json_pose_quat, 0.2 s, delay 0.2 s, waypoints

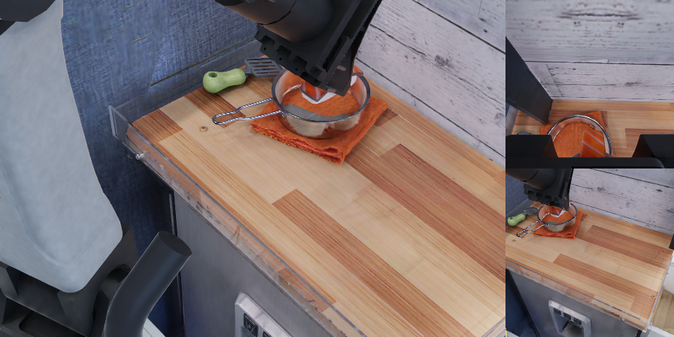R 345 101 70, 73 1 -68, 3 -100 1, 25. Camera -107 -329 571, 45 54 -71, 77 -64 0
{"arm": {"position": [0.345, 0.101, 0.070], "rotation": [0.000, -0.918, -0.017, -0.397], "gripper": 0.025}}

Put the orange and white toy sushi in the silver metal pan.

{"arm": {"position": [0.356, 0.120, 0.065], "rotation": [-0.003, -0.912, 0.003, -0.410], "gripper": 0.000}}
